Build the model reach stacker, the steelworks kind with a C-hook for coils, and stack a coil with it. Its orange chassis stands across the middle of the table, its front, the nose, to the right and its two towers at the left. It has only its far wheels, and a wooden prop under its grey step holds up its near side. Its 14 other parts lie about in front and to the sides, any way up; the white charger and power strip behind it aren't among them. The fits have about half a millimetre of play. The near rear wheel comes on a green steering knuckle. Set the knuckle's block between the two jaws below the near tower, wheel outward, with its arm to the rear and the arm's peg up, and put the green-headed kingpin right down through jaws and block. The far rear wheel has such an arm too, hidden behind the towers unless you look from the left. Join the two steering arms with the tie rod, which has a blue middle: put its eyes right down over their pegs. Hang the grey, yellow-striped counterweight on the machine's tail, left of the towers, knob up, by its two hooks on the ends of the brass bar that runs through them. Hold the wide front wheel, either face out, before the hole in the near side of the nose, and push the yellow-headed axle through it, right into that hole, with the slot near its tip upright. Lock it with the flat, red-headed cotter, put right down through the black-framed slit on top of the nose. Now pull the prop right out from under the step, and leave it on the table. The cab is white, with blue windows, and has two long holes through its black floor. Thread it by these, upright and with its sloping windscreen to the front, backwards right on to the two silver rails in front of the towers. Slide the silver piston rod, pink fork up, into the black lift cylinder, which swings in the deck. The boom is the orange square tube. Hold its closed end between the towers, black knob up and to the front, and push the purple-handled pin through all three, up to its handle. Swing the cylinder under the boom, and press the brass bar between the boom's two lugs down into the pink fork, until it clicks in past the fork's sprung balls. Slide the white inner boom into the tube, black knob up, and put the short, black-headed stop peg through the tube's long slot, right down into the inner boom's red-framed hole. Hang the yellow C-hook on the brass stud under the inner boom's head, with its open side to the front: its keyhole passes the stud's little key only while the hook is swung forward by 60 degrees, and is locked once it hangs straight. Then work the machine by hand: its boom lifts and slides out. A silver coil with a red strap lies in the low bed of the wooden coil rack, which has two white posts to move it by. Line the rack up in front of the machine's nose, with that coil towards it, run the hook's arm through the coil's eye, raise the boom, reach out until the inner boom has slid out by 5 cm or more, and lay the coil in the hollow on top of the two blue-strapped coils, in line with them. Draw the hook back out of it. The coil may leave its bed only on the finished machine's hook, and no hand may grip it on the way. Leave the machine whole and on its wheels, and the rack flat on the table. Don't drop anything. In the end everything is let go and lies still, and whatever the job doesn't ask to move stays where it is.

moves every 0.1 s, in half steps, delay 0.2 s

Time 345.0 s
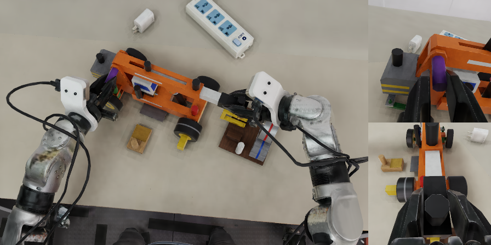C571 R520701328419549533538500593023e559676267 L462700343543524587590479462013e429696259

R500500500500500502514 L500500500500500500514
R500500500500500502512 L500500500500500500512
R500500500500500500508 L500500500500500500509
hold
hold
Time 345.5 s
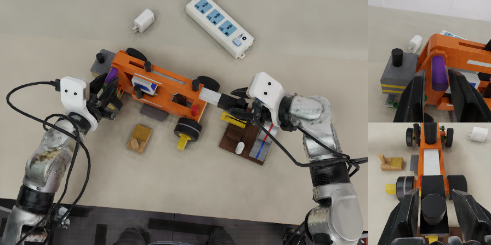C571 R521702328420549533538500593033e559676267 L462700343543524587590479462023e429696259

hold
R515488494 L489494477
R531478488 L477488455
R536472483 L471472439
R526474484 L475462441
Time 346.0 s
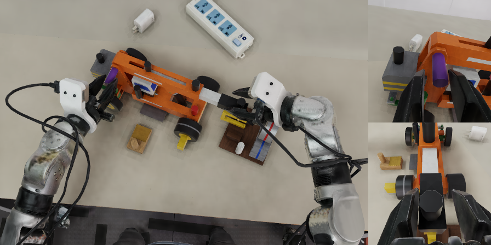C571 R523701327420550534539500592033e560675266 L461701341542525587590480462024e428696257

R520478487 L481456450
R515486492 L487470467
R517482492 L492482485
R517478492 L495494495
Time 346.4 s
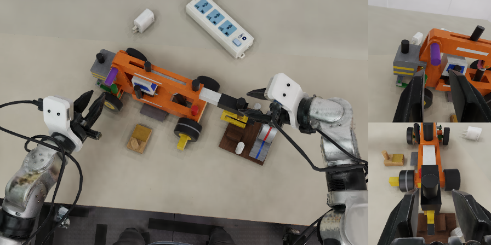C571 R528697325420550533538499592033e563673264 L456696331543524587590480462024e423693249

R519476491 L496502499
R513478492 L496504499
R509480495 L496504499
R510480497 L496504499
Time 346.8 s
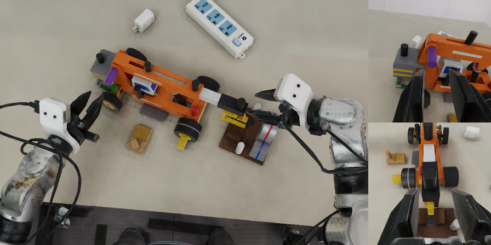C571 R532695323420550533539500592033e565672262 L456694330543523587590480461024e422693247

R510482497 L496504499
R510482497 L498504500
R512484496
R506486499
